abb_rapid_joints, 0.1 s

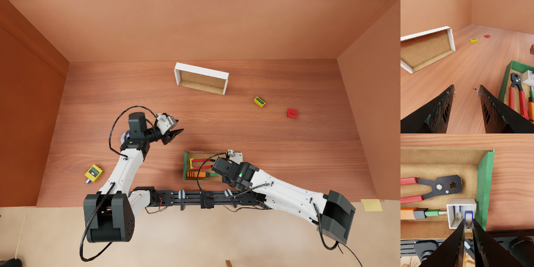R joints 61 66 36 -58 8 63, 101 -116 60, 13 -3 -99, -6 -100 2, 13. L joints 0 74 34 -4 52 38, 304 119 146, 45 -78 -43, -87 -50 0, 44. Camera 39 25 878, 30 0 -95, -1 -100 0
T_ROB_R: MoveAbsJ [60.8,66.0,36.2,-57.7,7.5,63.1], vmax, fine, tool0;
T_ROB_R: g_MoveTo 12.7;
T_ROB_L: MoveAbsJ [-0.5,74.1,34.0,-3.9,52.1,37.6], vmax, fine, tool0;
T_ROB_L: g_MoveTo 43.7;

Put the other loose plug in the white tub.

T_ROB_R: MoveAbsJ [60.0,67.5,34.7,-54.9,6.0,61.9], vmax, fine, tool0;
T_ROB_R: g_MoveTo 0.0;
